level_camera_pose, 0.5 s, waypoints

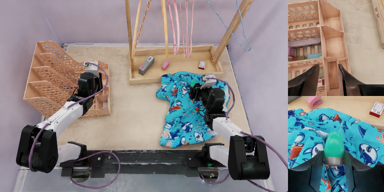R 271 823 502, -21 25 94, 98 3 21, 33. L -245 810 525, -3 46 89, 100 4 1, 32. Camera 953, 0 88 48, 100 0 0
R568706375479525594598503521033 L439702381497546589600504501032

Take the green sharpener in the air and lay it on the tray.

R570712418494545589600500507023 L435702383489548587599501512031
